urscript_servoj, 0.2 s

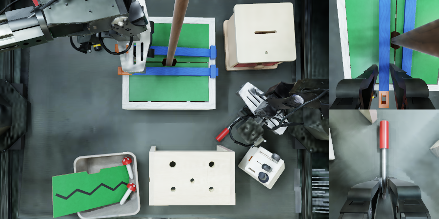R joints -16 -11 63 34 31 -89, 2 -241 14, -23 25 -94, 71 70 2, 7. L joints 22 16 -3 -3 68 -159, 161 27 135, 1 -15 -99, -100 -1 -1, 20. Camera -2 3 701, 3 -3 -100, 0 -100 3
servoj([-0.2844, -0.1980, 1.0961, 0.5999, 0.5324, -1.5497]) # right
rq_move(227) # right
servoj([0.3779, 0.2856, -0.0588, -0.0539, 1.1809, -2.7677]) # left
rq_move(177) # left

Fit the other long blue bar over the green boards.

rq_move(255) # right
servoj([0.3842, 0.2985, -0.0392, -0.0552, 1.1593, -2.7621]) # left
rq_move(255) # left
